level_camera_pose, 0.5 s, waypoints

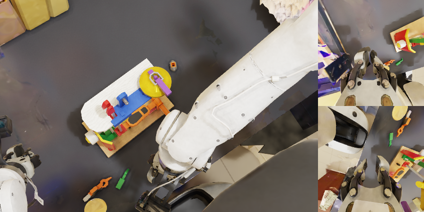R 8 865 56, -19 95 -24, -86 -4 51, 25. L -316 823 108, -13 86 49, 97 1 25, 0. Camera 1001, 0 96 27, 100 0 0
R502716264481595476414496551025 L421706277487586549597501525000

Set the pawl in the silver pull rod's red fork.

R477735271494599488411500546025
